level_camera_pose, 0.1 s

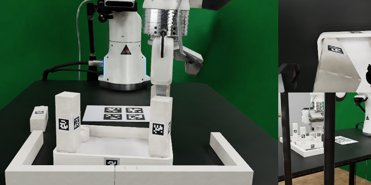R 51 155 641, 1 100 1, -10 2 -99, 67. Camera 276, 1 24 97, 100 -3 0
R513539410501600501490502401067

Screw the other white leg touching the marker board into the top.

R512539410500600500539500408068
